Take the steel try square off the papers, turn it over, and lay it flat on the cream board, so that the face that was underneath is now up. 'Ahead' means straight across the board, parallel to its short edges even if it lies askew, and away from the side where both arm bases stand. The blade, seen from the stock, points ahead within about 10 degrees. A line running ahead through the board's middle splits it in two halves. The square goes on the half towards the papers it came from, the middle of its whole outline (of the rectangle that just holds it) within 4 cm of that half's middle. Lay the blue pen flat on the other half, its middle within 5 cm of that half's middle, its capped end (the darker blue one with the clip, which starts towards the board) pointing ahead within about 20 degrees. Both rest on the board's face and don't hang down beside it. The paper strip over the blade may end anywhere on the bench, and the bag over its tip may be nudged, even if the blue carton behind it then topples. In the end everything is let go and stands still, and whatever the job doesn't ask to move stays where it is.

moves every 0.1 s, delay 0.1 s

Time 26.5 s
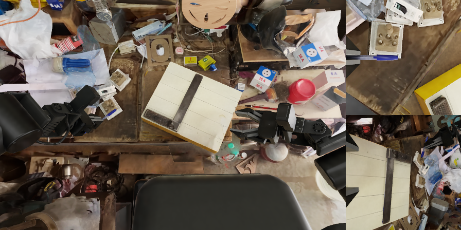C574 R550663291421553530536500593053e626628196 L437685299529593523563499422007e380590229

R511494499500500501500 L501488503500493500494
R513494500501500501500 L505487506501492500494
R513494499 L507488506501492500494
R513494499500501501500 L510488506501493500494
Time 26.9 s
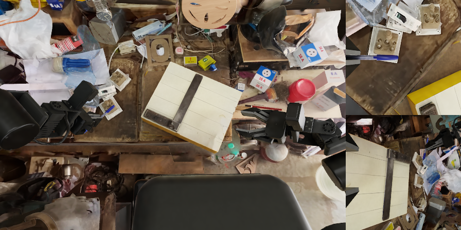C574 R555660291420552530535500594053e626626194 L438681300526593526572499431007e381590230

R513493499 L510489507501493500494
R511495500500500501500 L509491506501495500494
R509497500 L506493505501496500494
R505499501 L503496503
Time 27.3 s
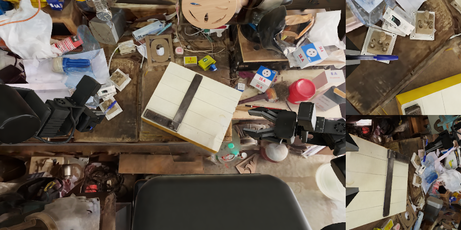C574 R558657290419551530534500594053e627625192 L441678302524593529578500437007e381590232

R502500501 L501498502
hold
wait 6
L505500501e501501504
L520500505500500496494e504504511
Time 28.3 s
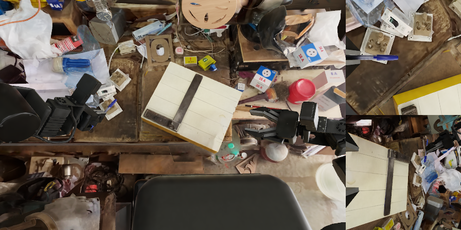C574 R559657290419551530534500594053e627625192 L442676303523593530579500438007e382591234

L541501508499501492494e508508521
L558501510499502489494e513512531
L573499511498502487494e519513539
L582497510497500486494e526512545
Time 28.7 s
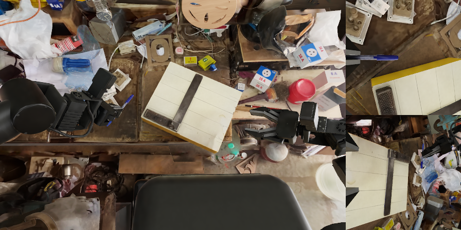C574 R559657290419551530534500594053e627625192 L464676307537588528577487438007e387594245

L588496509497500487494e533510550
L588496506495499489494e540507552
L585497502494498492494e546503551
L579500499494498496494e551499548
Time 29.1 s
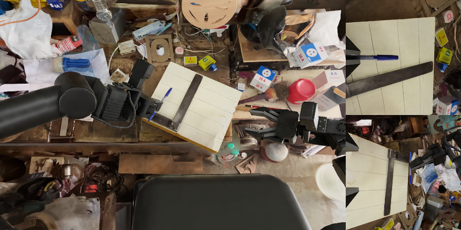C574 R559657290419551530534500594053e627625192 L500674311551582524576470443007e402597264

L571504496495497500494e555495543
L562506495496496503494e556492537
L551509494496496505494e555489530
L540511495498496506494e551488524
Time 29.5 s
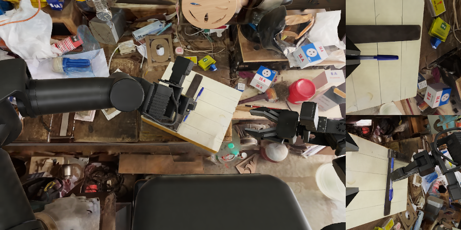C574 R559657290419551530534500594053e627625192 L525676310548585521581467452007e422595280

L530511497500496508494e546488517
L521510498500496508494e539490512
L515507499501497506494e529492508
L507505499501498503494e517495504
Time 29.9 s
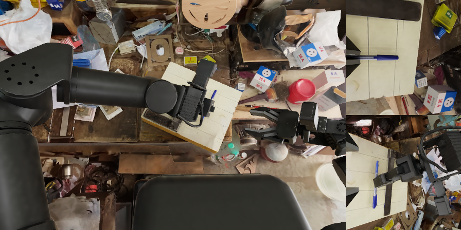C574 R559657290419551530534500594053e627625192 L534680310539589523586474457007e437591286

L502503499e507497501
hold
hold
hold
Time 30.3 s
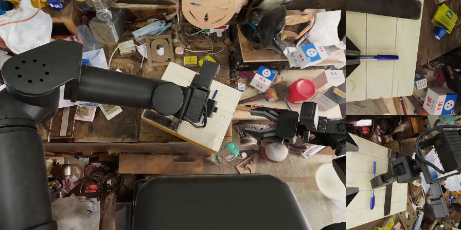C574 R559657290419551530534500594053e627625192 L535681310537590524588476458007e440590287

hold
L500503499
L500505500
L500507500
L500509499
L500509499
L500507499
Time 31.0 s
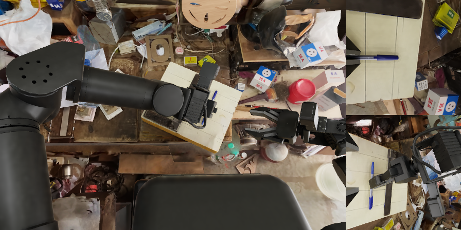C574 R559657290419551530534500594053e627625192 L536683310537590524587476458007e441591287

L499504499500500501518e498509498
L500502499500500500518e497508498
L500501499499500500514
L498502500499500500505
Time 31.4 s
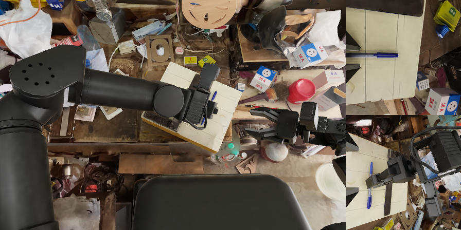C574 R559657290419551530534500594053e627625192 L536684310537590524587475458022e441593287

L498502501
L497502501
L498502500
L497500500
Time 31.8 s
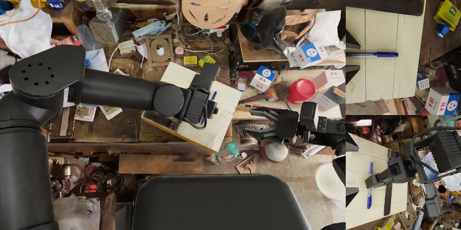C574 R559657290419551530534500594053e627625192 L536684310537590524587475458023e440593287

L496498499
L496493498
L496489496
L498485498501500500536
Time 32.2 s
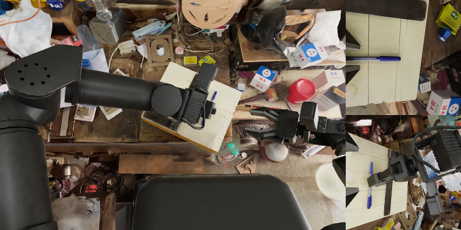C574 R559657290419551530534500594053e627625192 L534683309536590524588476458024e439593286

L499484499501500499536
L501483499500501499525e492498499
L500484499500501499507e492498499
L502484499
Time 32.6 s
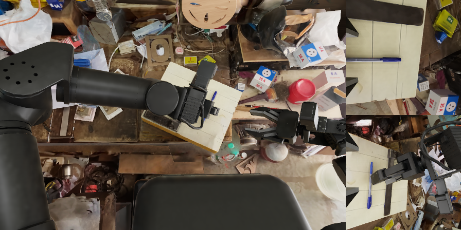C574 R559657290419551530534500594053e627625192 L532677309536590524588476458059e436590286

L500485498
L500483500
L500483499
L501486500
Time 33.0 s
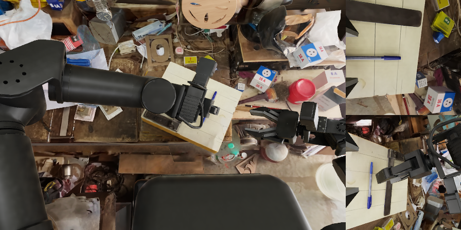C574 R559657290419551530534500594053e627625192 L531673308536590524588476458059e433589286

L501489500
L502493500
L503495500
L503496499
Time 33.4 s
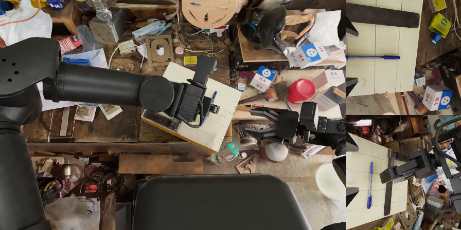C574 R559657290419551530534500594053e627625192 L531671308536590524588476458059e433587285

L503496499
L503496499
L502497500
hold
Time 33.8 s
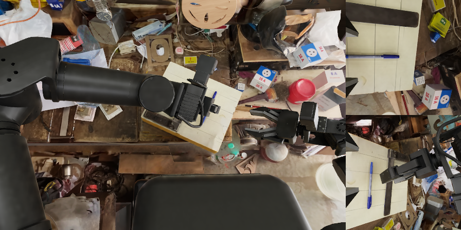C574 R559657290419551530534500594053e627625192 L531670308536590524587476458059e433587285

hold
hold
hold
hold
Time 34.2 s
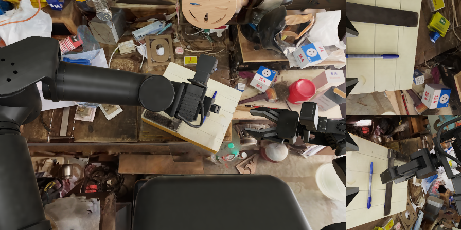C574 R559657290419551530534500594053e627625192 L531670308536590524587476458059e433587285

hold
hold
hold
hold
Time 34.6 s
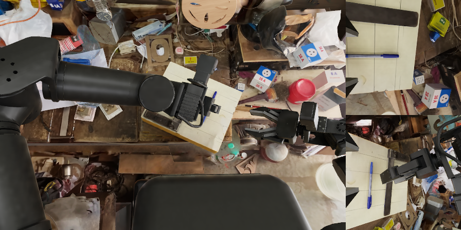C574 R559657290419551530534500594053e627625192 L531670308536590524587476458059e433587285

hold
hold
hold
hold
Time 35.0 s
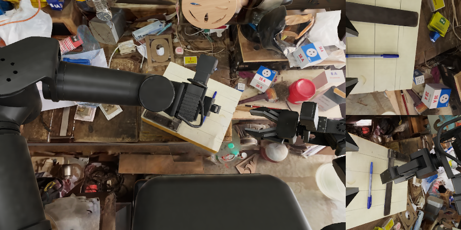C574 R559657290419551530534500594053e627625192 L531670308536590524587476458059e433587285

done
